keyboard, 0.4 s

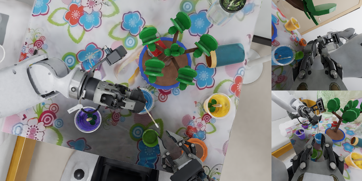R 81 659 -73, -58 14 80, 81 2 58, 21. L 23 646 5, 95 -4 -31, -15 -92 -36, 1. Camera 849, 2 100 6, 100 -2 0

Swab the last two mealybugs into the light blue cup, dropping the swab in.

R> x1 L> f2 x1
